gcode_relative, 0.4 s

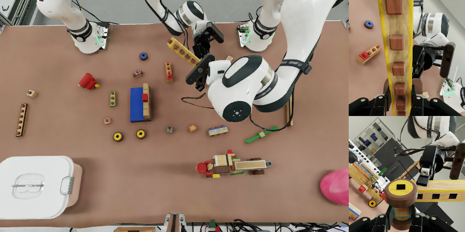R 336 152 244, 100 3 9, -5 -67 74, 31. L 388 144 293, -79 -9 -61, -50 67 55, 33. Camera 830 28 933, -35 -2 -94, 0 100 -2

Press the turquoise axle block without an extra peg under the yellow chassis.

T1 G91 G1 X-20.4 Y1.9 Z-13.0 A-0.7 B0.4 C0.7 S0.0
T2 G91 G1 X11.0 Y5.7 Z3.4 A0.0 B-0.5 C0.4 S0.2
